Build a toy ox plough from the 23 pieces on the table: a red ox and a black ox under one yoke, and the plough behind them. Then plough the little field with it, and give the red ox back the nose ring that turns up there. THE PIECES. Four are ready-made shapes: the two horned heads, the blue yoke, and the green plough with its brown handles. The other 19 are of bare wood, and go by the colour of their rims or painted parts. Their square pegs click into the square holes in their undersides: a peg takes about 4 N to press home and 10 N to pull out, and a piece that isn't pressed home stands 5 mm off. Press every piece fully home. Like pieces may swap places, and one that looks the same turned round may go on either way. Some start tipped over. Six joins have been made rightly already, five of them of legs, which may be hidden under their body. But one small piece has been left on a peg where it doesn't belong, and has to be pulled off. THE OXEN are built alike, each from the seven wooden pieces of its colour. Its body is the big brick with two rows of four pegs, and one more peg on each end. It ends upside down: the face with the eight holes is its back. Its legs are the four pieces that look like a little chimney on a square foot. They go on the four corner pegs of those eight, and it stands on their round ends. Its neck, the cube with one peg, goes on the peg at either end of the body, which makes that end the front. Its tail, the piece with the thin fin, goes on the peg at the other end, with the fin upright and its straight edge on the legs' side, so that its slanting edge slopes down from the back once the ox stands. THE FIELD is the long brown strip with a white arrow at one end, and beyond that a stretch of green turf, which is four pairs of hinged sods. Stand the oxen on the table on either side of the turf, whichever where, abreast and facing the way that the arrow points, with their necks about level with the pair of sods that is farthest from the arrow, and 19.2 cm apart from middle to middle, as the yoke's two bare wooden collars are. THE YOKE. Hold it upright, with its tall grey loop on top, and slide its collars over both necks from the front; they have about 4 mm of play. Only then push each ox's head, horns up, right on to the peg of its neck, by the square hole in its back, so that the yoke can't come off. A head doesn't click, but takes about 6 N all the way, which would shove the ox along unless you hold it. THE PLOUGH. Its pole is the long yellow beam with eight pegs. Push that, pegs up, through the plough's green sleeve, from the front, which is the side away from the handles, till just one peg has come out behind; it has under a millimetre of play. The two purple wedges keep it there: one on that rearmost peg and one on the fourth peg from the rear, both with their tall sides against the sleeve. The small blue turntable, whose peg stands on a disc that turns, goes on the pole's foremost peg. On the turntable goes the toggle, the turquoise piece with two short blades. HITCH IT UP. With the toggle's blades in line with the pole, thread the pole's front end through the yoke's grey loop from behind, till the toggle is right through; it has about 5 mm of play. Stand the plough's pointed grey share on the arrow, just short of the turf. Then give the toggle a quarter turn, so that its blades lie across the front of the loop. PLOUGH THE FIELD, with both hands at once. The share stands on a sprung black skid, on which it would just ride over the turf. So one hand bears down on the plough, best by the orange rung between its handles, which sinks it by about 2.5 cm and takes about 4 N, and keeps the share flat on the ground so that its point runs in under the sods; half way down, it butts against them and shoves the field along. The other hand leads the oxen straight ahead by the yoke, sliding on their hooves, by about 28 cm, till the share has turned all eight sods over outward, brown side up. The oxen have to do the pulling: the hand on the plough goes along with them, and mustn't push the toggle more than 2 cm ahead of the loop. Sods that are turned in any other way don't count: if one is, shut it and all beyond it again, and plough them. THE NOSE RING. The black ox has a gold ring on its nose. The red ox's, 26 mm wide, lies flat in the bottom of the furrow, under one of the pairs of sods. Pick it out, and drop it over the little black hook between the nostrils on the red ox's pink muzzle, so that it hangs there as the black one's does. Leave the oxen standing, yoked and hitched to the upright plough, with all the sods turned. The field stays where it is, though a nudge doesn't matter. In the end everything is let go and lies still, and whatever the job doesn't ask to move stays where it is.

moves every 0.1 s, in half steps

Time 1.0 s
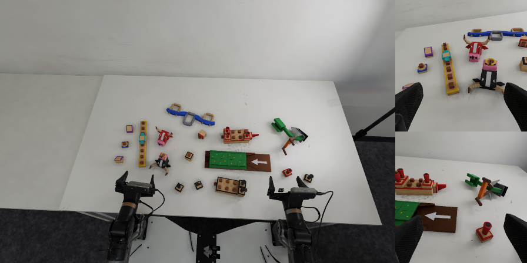C561 R584716318505529596599489498100 L438717323506533594599512490100

L496482517486496499460
L493462535472492497460
L489448559469488494475
L487448576471486493495
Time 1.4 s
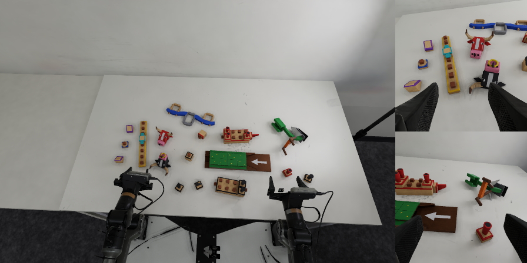C561 R584716318505529596599489498100 L437713329503548587599510492060

L490468560479488494500
L488482564479490494500
L488494573478488492500
L489494574479490494500
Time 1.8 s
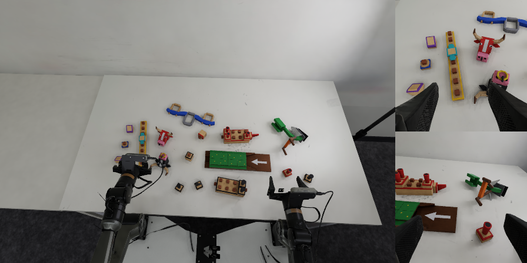C561 R584716318505529596599489498100 L435711340499561579600507496060

L489504577482490494500
L486514580481490493500
L484520578481488493500
L484528578482490494500
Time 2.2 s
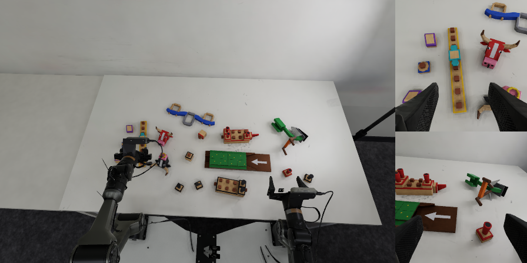C561 R584716318505529596599489498100 L433715352497571570600504500060

L483536577482490494500
L482538572483490496500
L482544567485490494500
L485546560488490495500
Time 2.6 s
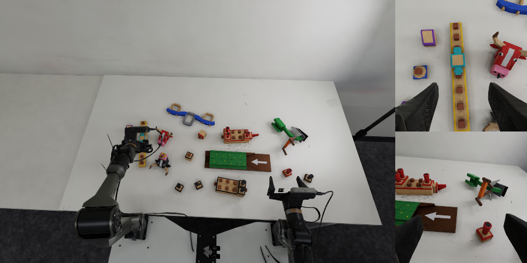C561 R584716318505529596599489498100 L430723363495579561600503504060

L484542552489492496500
L489532543492492496500
L491526536495494497500
L492522528497494497500
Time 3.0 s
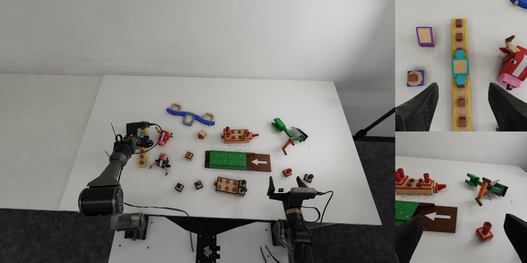C561 R584716318505529596599489498100 L428729369495583556600502507060

L492520525
L494516521
L495512519500496497500
L495510519
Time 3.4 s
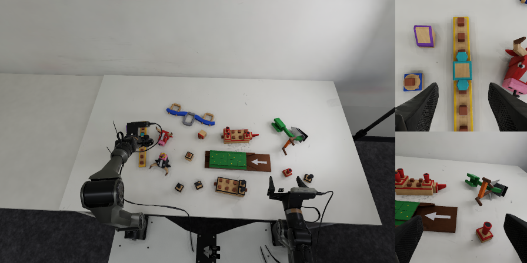C561 R584716318505529596599489498100 L428733372494584554600502508060

L495508519
L496510517499498498500
L496508514
L496502511
